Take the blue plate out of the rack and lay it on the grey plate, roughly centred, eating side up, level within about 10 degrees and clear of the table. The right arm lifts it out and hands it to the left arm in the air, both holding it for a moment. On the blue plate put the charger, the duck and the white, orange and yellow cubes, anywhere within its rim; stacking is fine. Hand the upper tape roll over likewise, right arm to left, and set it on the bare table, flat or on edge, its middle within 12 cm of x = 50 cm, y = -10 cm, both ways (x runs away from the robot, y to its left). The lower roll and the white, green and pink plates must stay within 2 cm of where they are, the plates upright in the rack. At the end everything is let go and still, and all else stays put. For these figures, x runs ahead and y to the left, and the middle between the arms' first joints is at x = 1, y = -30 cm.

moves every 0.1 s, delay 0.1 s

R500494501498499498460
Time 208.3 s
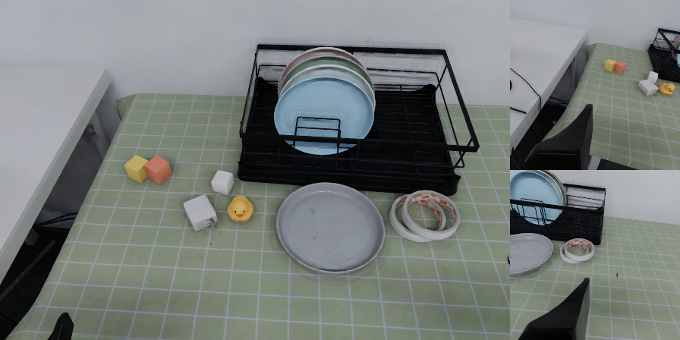C549 R593604292508537592599491496100 L437603292500531595599488504100

R500488502497498495460
R500472510493495489460
R501459518490492482460
R500447534488489475469
R498443547487488471486
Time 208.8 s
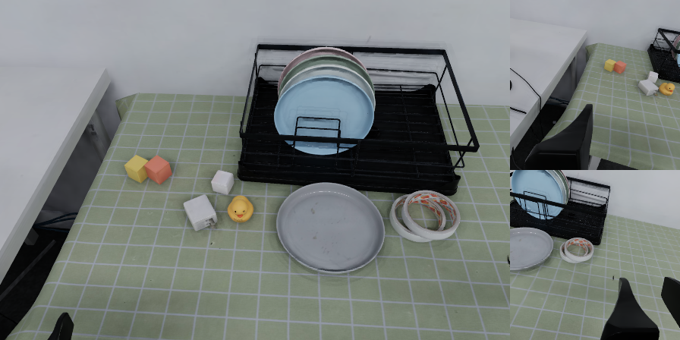C549 R593595296507545589598480502030 L437603292500531595599488504100

R493449561488487469500
R489455570489488470500
R483466575492489471500
R478473577494489472500
R471483576495490473500
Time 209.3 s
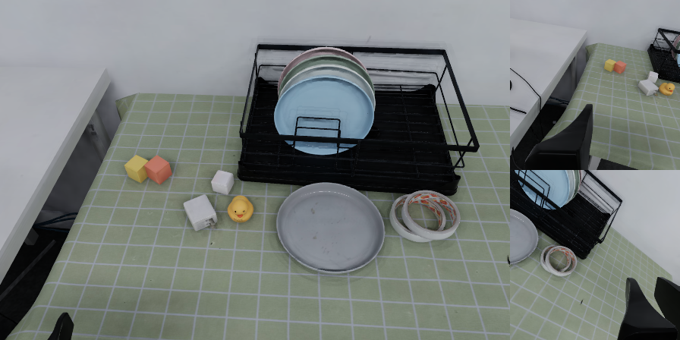C549 R587576323511556582580446526022 L437603292500531595599488504100

R467489576497490474500
R462497573498490475500
R458500571500490476500
R453508567501490477500
R451513564502491477500
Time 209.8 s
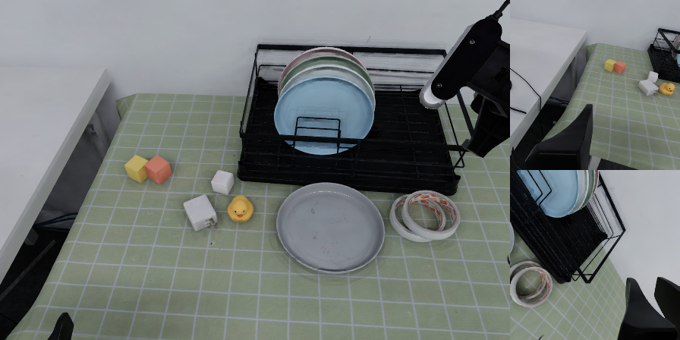C549 R570576355518556581551424541022 L437603292500531595599488504100

R447519558503491478500
R445522554504490479500
R443527548505490480500
R441530544506490480500
R445530535506491482500
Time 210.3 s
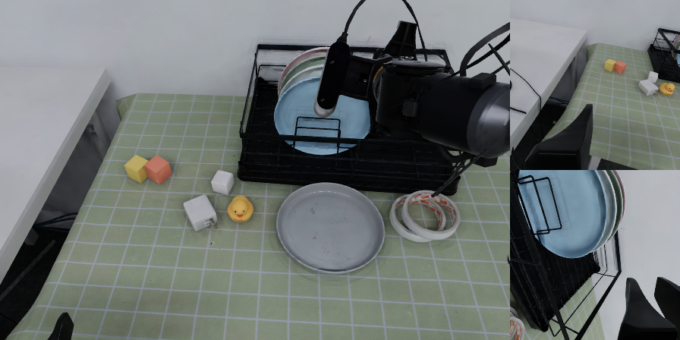C549 R545588378518549585519413545022 L437603292500531595599488504100

R449528529507492484500
R464518520506494488500
R477510513505497492500
R490501507504499496500
R499495505503501498500
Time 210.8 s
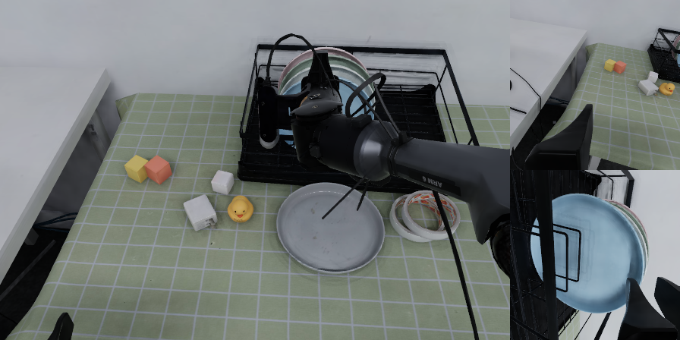C549 R526601387515542590498410543022 L437603292500531595599488504100

R502493503503501499500
R502493502
R502494502
R503494502
R502495501
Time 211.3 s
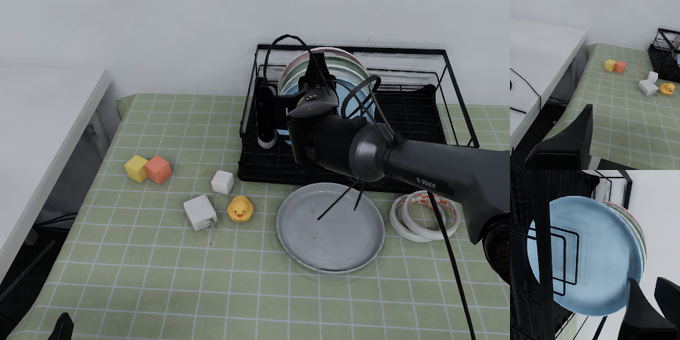C549 R526601388516540590497409541022 L437603292500531595599488504100

R501497501
R501498501
hold
hold
hold
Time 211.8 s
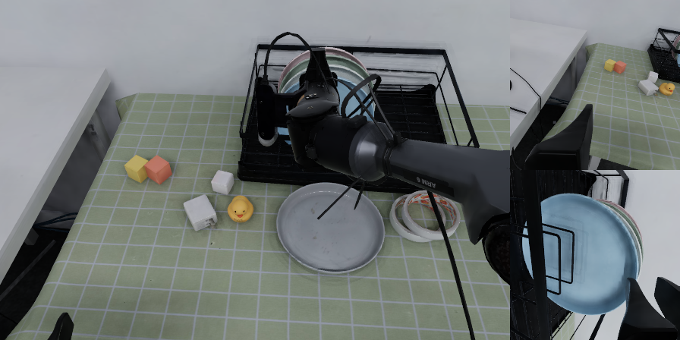C549 R526600388516539591497408540022 L437603292500531595599488504100

hold
R503500506498500500500
R505501512
R508505522497500499500
R508512529497500500500
R506514526497499500500
R503513520
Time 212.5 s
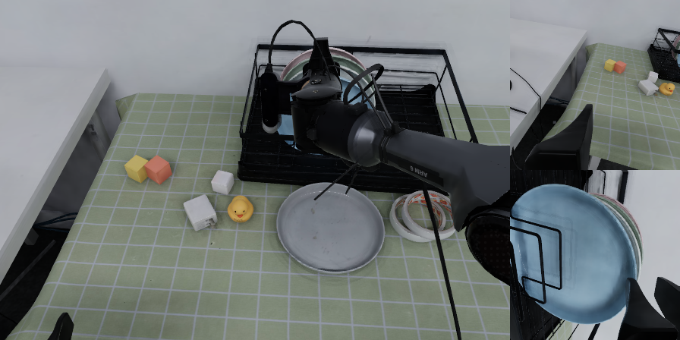C549 R529600396518540590497409541022 L437603292500531595599488504100

R500509511
R498505506
R498503502
R498502502
R498502501
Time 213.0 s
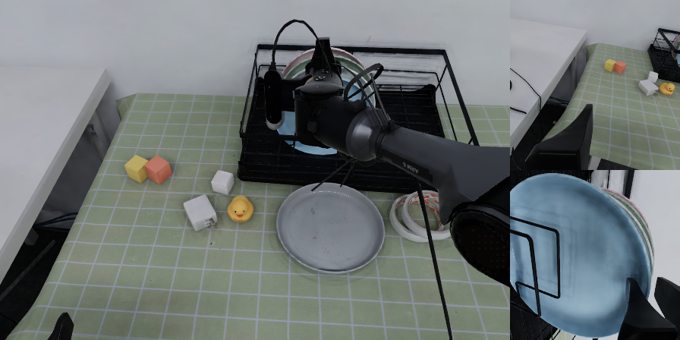C549 R530603399519540589497409542022 L437603292500531595599488504100

R498502501
R499502501499499500478
R500501501499499500478
R500500500500500500492
R500498501501500500495
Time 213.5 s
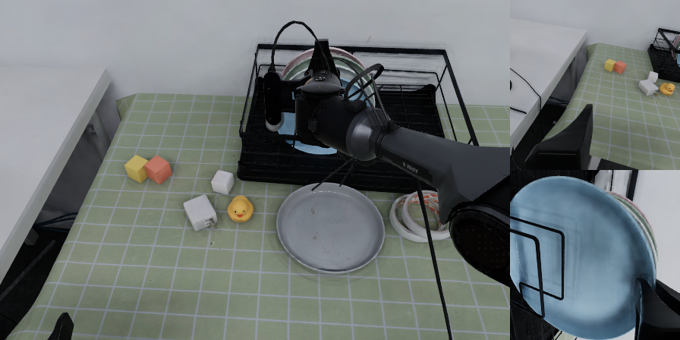C549 R529604399518542589496410543005 L437603292500531595599488504100

R500498500501500501495
R500499500501500501495
R500498500
R500498499502500500495
R500498497503500500495
R499497495505500500495
R499496493506500499495
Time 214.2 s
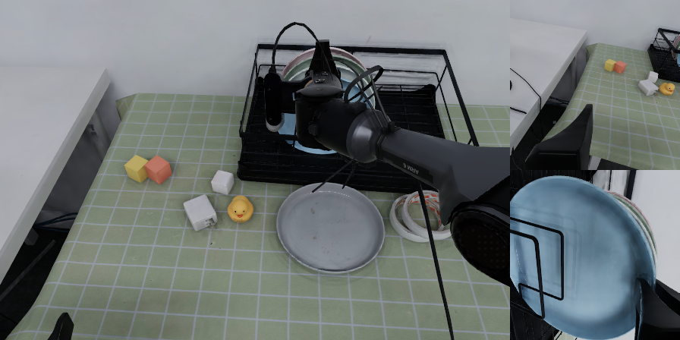C549 R530604399518540590497409541005 L437603292500531595599488504100

R498494492507500498495
R497489493506500499495
R498484494505500499495
R499474495504500499495
R499464495504500499495
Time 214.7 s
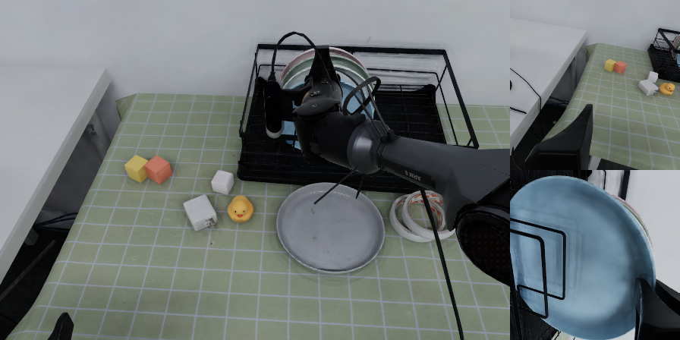C549 R529603397517535592496407536005 L437603292500531595599488504100

R499452495505501499495
R499446495505501499495
R500442496505501499495
R501439496505501499495
R502440495504502499495 L503495501498501499460
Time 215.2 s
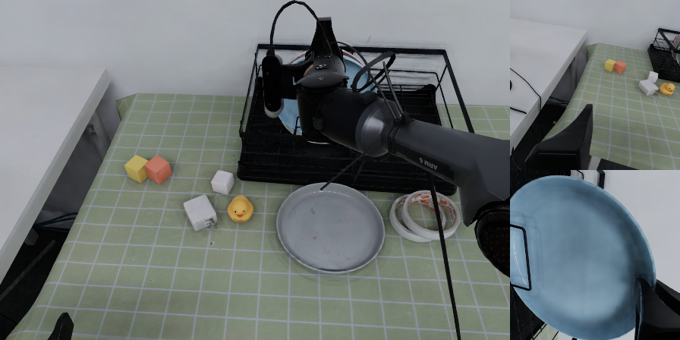C549 R528590397516532593496406533006 L437603292500531595599488504100

R504442494503502499495 L506491502497502497460
R507449486499505503495 L514478509492505493460
R509457479495507507495 L522469515487508490460
R514472470490511515495 L534462528483511488472
R517483464486514521495 L541461538480512486490
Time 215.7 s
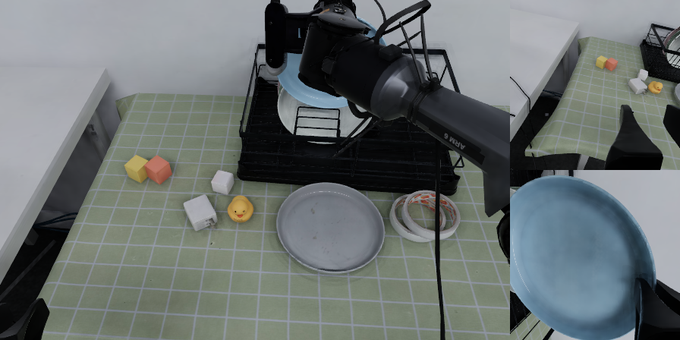C549 R531572394520534592503406534006 L441596296508540591598482500030

R520498460482516529495 L550470548478511486500
R522508459480518533495 L555479554477511486500
R521520460479519536495 L561493556477510488500
R524531461479521537495 L563502555478510490500
R523541462478521537495 L567513551478510491500
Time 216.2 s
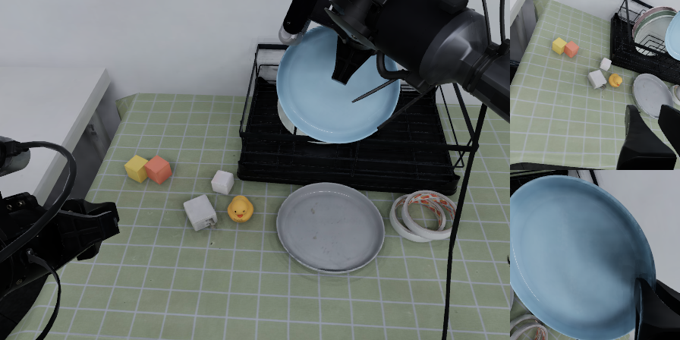C549 R540574380521564574549428549006 L462586317530563572593464493025

R521544462478521538495 L568521547479509492500
R515546461479521539495 L569530541479508493500
R510545461480521539495 L569534536481507494500
R504546460481521540495 L563537528482506495500
R500546460482520540495 L557537522484505495500
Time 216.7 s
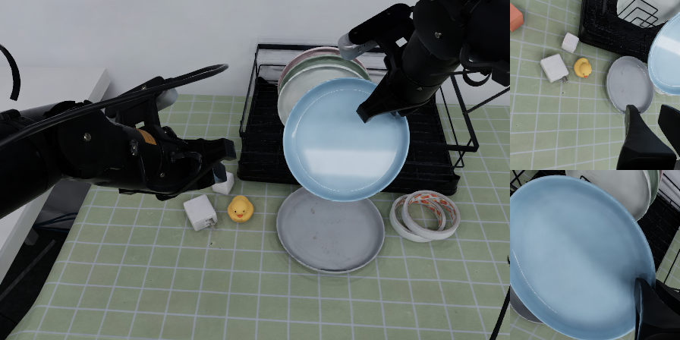C549 R552596364501590544589479540006 L489598336542577547589455494025

R498543463483519537495 L542528513488504496500
R496538467485517534495 L530520507492503497500
R495524477490512526495 L517509502495502498500
R494513485495508518495 L510503500497501499500
R494502494499503510495 L507500498
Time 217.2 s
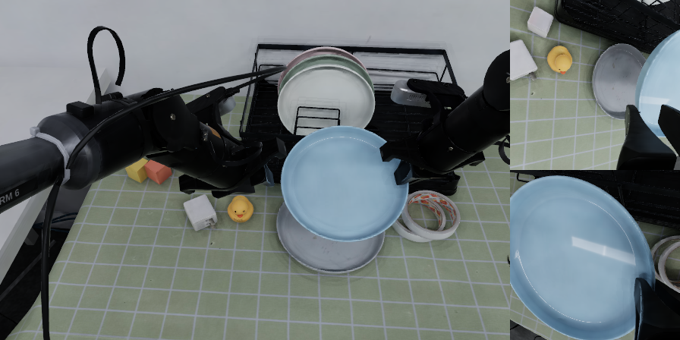C549 R554615348470592525595528512006 L502608342546581536587452497025

R494496499502501506495 L506500498
R495494501502499503495 L505501497
R495494501502499502495 L504501497
R495494500502499502495 L503501498
R495494500502499502495 L502500499
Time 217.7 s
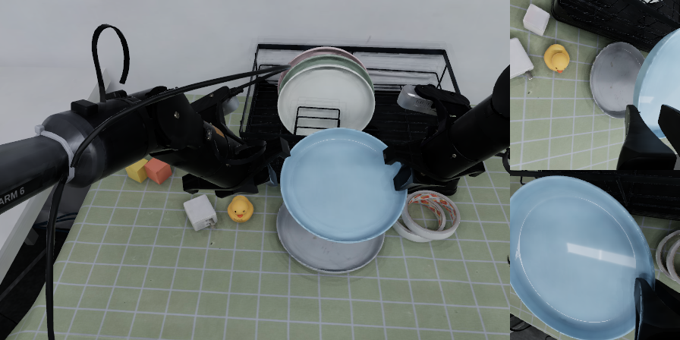C549 R554616348466591525594533509006 L503608341547581534587451497025

R496495500
R497497500
R498499499
hold
hold
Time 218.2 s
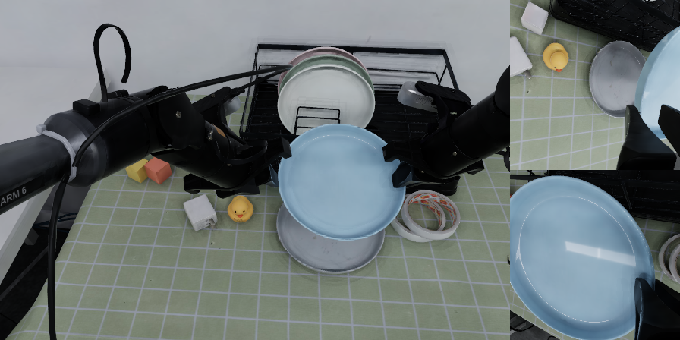C549 R553614348465590526593534510006 L504608341547582534587451497025

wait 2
L503504501
L506507503
L512514506
L517519510
L516517511
L513513510503499498500
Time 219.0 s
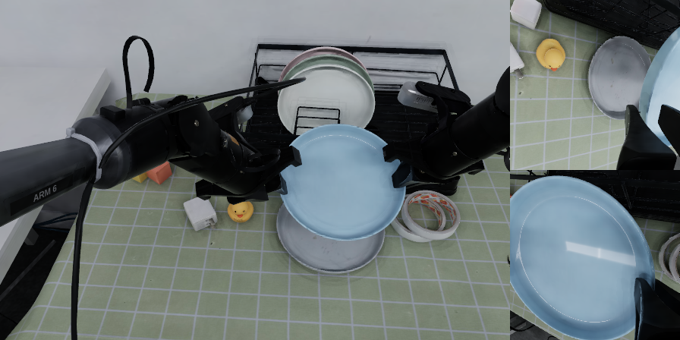C549 R553614348465590526593534510006 L508614342546583532588452497025

L507505507503499498500
L504500506503499499500
L501499504
L500499504
L500499505
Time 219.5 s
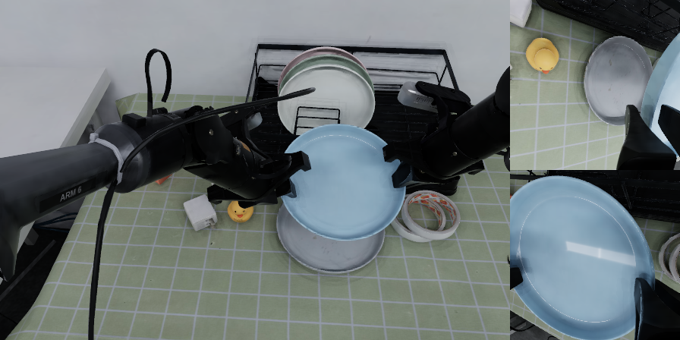C549 R553614348465590526593534510006 L510616343547582532587451497025

L500499505
L500499504502499500476
L499499502501500500476
L499499501501500500491
hold
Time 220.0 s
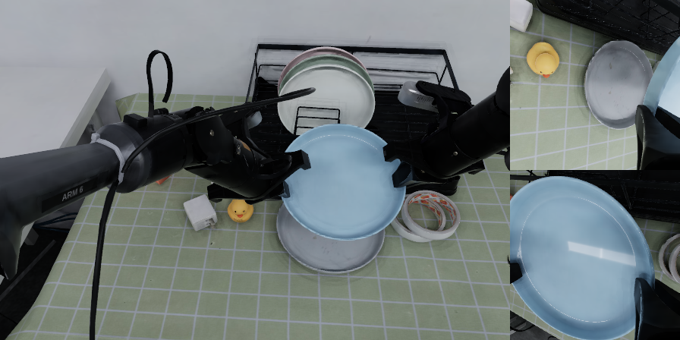C549 R553614348464590526593534510006 L510616344547581534587451497005

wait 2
R500501500500500500517
R500501500500500500517
R500501500500500500512
L500498501
R502498498 L501498501
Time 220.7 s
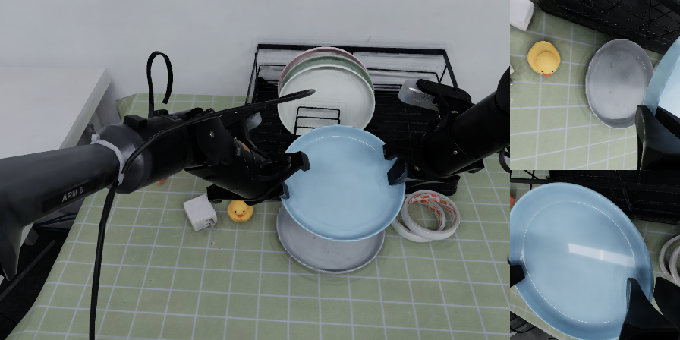C549 R553614348464589527593535510021 L510617344547582534587451497005

R503495497 L501498501
R510487493501501498500 L501504501497500500497
R517481490503502495500 L501510502493500500497
R532485488506506490508 L501527504486500500496
R545493488508510486509 L501542504479501500497
R554512493508513483500 L499554504477500500497
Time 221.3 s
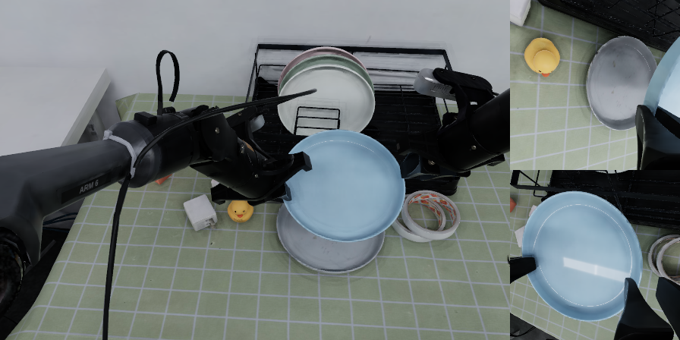C549 R558607345470589534595529509027 L511621345547584528587451500005

R558527498508514482500 L498558503478501500497
R556541501506512483500 L499548500485501500497
R552548502504510485500 L500537499490501500497
R543543500504506489500 L501521498495501499497
R535538497504504492500 L502510498497501499497
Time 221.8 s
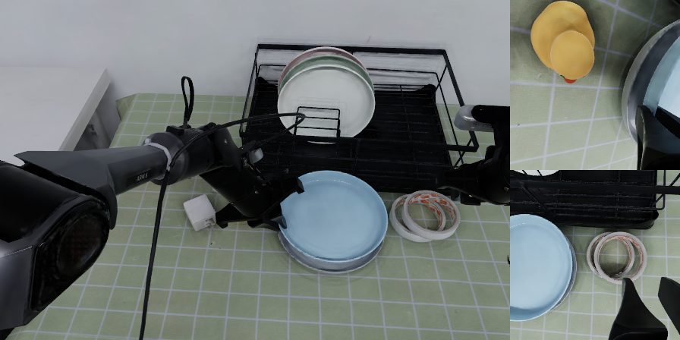C549 R579619343497589545600506495029 L510642346545589509588454511005

R523525496504501494500 L501502499
R514515496504500497500
R508508497
R505506498
R504504499
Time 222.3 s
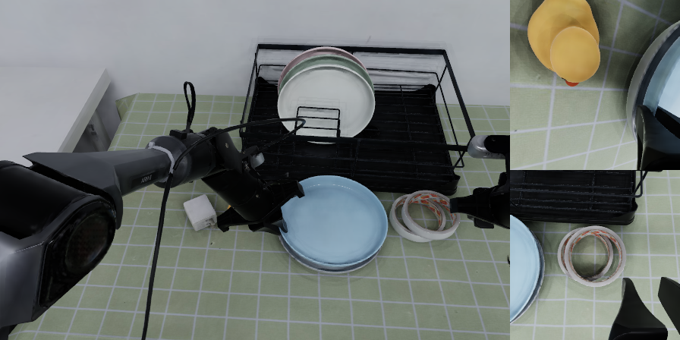C549 R586626342502586550600501494029 L510644346546589508588454511005

R503503499
R503503499
R504503499 L500501498
R503503499
R502503499
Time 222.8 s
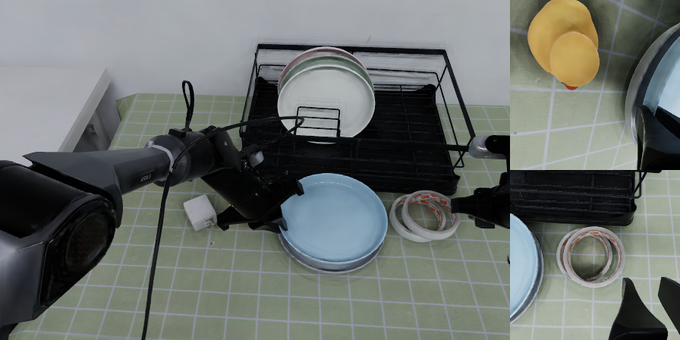C549 R587626342503586551600501493029 L510644347546588508588453512005

R501503499
R500503499
hold
hold
hold
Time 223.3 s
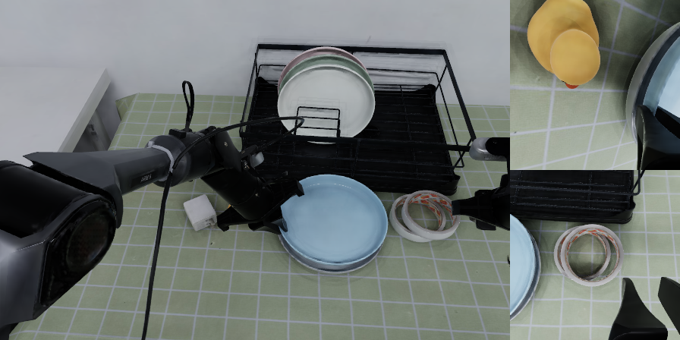C549 R587627342503587550600500493029 L510644346546588508588453512005

hold
L500500500500500500517
L500500500500500500517
L500500500500500500511
L499500499
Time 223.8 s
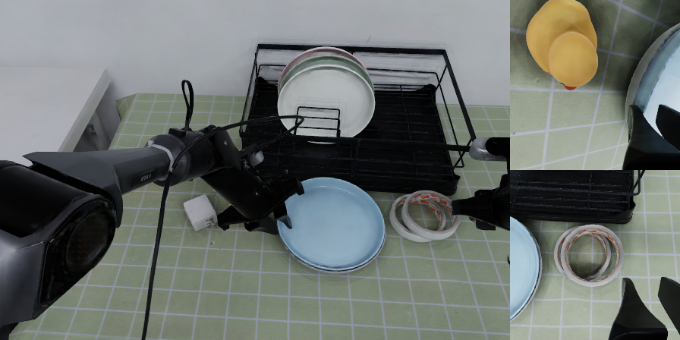C549 R587627342503587550600500493029 L510644347547588508587453512020

L497498498
L496496498
L492490497500500502500
L487484496500499503500
L476485496501496509540
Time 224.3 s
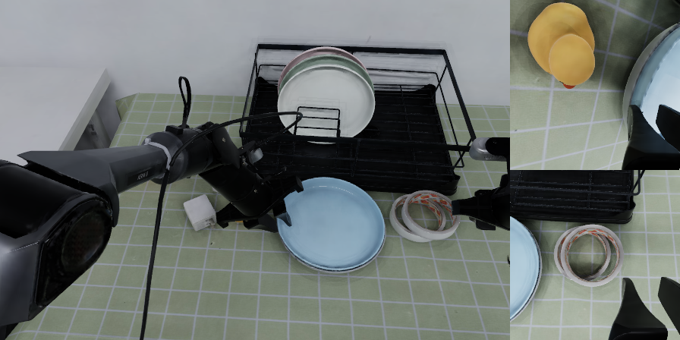C549 R587627342503587550600500493029 L510641347547588509587453512020

L466489496502494514540
L454498498504491521527
L447503500507489525508
L445503504511488526500
L448500510515488525500
